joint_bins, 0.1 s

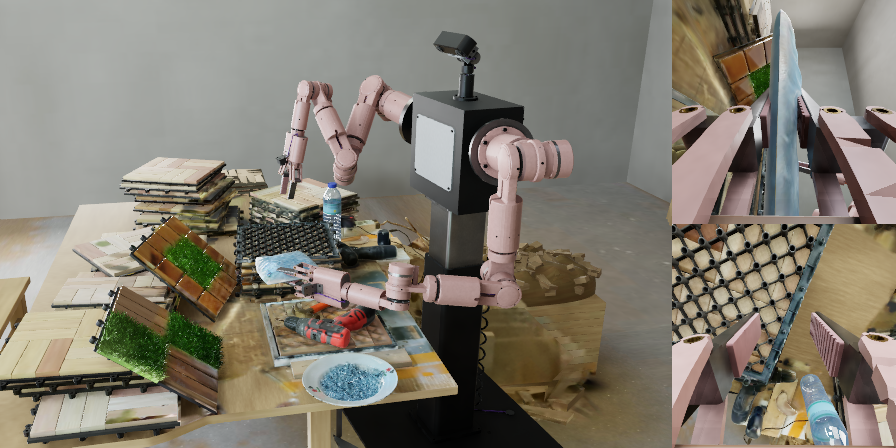R joints -44 119 143 -141 -54 131 -79, 355 -373 237, 20 1 -98, 17 -98 3, 45. L joints -90 -103 93 -99 -75 39 -13, 510 113 182, 58 -81 -3, 2 -3 100, 17. Camera 944 1675 908, -32 -88 -34, -94 35 0

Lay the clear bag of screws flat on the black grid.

128 128 128 128 128 128 128 144 131 115 135 127 143 124 126 0
